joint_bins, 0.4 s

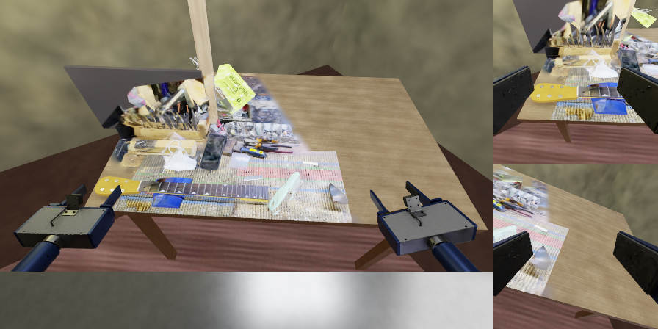R joints -138 68 119 -145 34 34 -15, 443 -396 211, 92 1 -38, 13 -95 29, 86. L joints -43 -88 109 -145 33 34 -20, 444 393 210, 92 0 -38, -1 -100 -2, 86. Torso joints 692. Base. Camera 116 -1 761, 61 0 -79, 0 -100 0

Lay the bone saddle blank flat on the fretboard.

128 128 128 128 128 128 128 255 128 128 128 128 128 128 128 255 128 143 132 136
